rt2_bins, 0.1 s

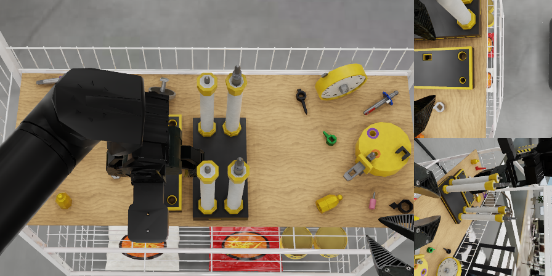R 425 -193 186, 60 72 -34, 77 -64 0, 27. L 544 107 59, 10 1 -99, -1 100 1, 79. Camera 238 30 1025, 35 0 -94, 1 -100 0

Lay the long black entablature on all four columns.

0 128 128 128 128 128 128 184 130 128 122 128 128 128 40
